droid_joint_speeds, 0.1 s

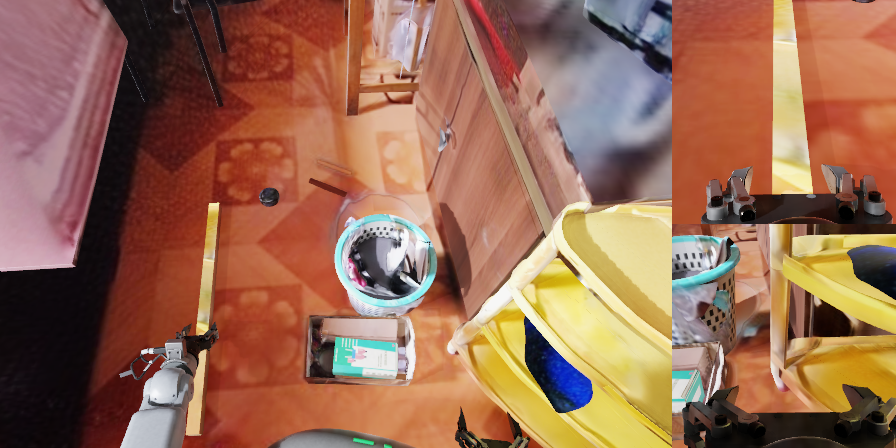R joints -111 75 29 124 10 -16 1, 307 -210 242, 82 13 -56, 15 -99 -1, 97. L joints 77 -66 -42 -68 -28 11 3, 384 525 27, 68 22 -70, 31 -95 0, 65. Camera 108 66 1246, 49 12 -86, 24 -97 0

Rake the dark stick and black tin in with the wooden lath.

[0.00, 0.00, 0.00, 0.00, 0.00, 0.00, 0.00, 0.00, -0.07, -0.01, 0.03, 0.15, 0.02, -0.09, 0.03, 0.33]
